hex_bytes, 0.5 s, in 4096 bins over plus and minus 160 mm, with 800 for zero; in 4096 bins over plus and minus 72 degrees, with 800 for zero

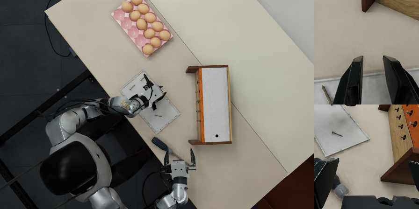R 85 1109 -136, 2 49 87, 99 -16 7, 82. L 22 1173 101, 67 59 45, 56 -1 -83, 24. Camera 1221, 0 100 4, 100 0 0

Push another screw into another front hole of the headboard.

8008008008008008000006CF6BB7029177E5733B4E
